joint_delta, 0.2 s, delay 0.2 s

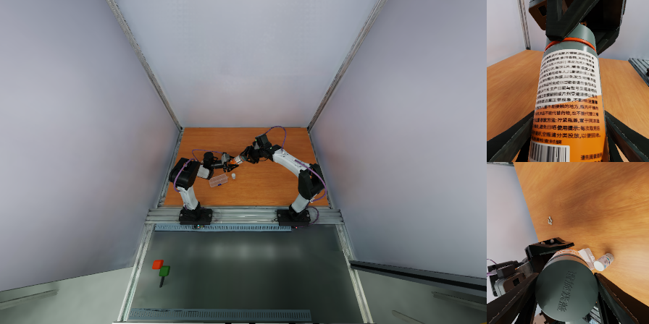R joints 32 97 74 -26 -30 63, 332 3 185, 20 73 -66, -24 -61 -75, 50. L joints -16 107 34 62 62 7, 320 58 138, 20 -98 -10, -98 -20 5, 53. Camera -162 6 967, 50 0 -86, 0 -100 0

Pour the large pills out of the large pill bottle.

R503509521470505510458 L496498497505490513459
